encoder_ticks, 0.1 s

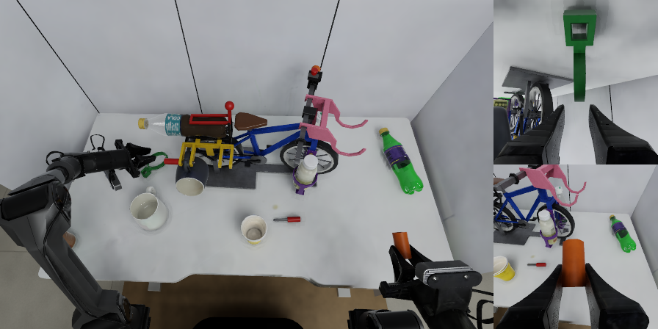R joints 6 9 -34 1 57 -1, 125 -294 293, 88 9 -47, 10 -99 0, 24. L joints 25 123 -75 -72 60 -53, 455 326 91, 49 -67 -55, 81 59 0, 28. Camera 1 -6 850, 49 2 -87, 3 -100 -1
2118,2151,1659,2054,2700,2038,24,2330,3451,1196,1228,2731,1446,28

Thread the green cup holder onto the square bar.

2118,2151,1659,2054,2700,2038,9,2310,3470,1190,1208,2706,1458,27
